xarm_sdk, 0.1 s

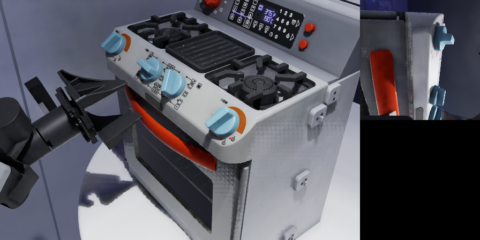R 460 66 299, 94 -14 30, -30 3 95, 74. Camera 147 -413 670, 54 60 -58, 74 -67 0
arm.set_servo_cartesian([459.8, 65.5, 299.0, 72.6, -0.8, 81.6])
arm.set_gripper_position(850)

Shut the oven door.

arm.set_servo_cartesian([477.1, 78.7, 286.7, 74.6, 0.5, 84.6])
